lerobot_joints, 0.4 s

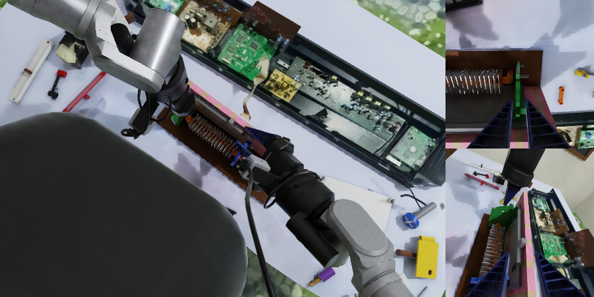R joints -34 -57 70 -101 25 -12 -55, 313 -17 195, 25 88 -40, 90 -5 44, 37. L joints -73 55 -93 -107 -111 -60 17, 303 161 144, -4 0 -100, 7 100 0, 20. Camera 145 -71 989, 15 10 -98, 54 -84 0
{"right_j1.pos": -33.6, "right_j2.pos": -57.5, "right_j3.pos": 69.8, "right_j4.pos": -101.3, "right_j5.pos": 25.0, "right_j6.pos": -11.9, "right_j7.pos": -54.8, "right_grip.pos": 35, "left_j1.pos": -73.0, "left_j2.pos": 54.9, "left_j3.pos": -92.8, "left_j4.pos": -107.0, "left_j5.pos": -111.4, "left_j6.pos": -59.7, "left_j7.pos": 17.2, "left_grip.pos": 19}

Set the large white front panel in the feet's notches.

{"right_j1.pos": -51.9, "right_j2.pos": -74.9, "right_j3.pos": 87.8, "right_j4.pos": -104.7, "right_j5.pos": 26.7, "right_j6.pos": -15.4, "right_j7.pos": -41.5, "right_grip.pos": 21, "left_j1.pos": -80.5, "left_j2.pos": 56.3, "left_j3.pos": -87.7, "left_j4.pos": -100.2, "left_j5.pos": -98.8, "left_j6.pos": -64.4, "left_j7.pos": 28.2, "left_grip.pos": 20}
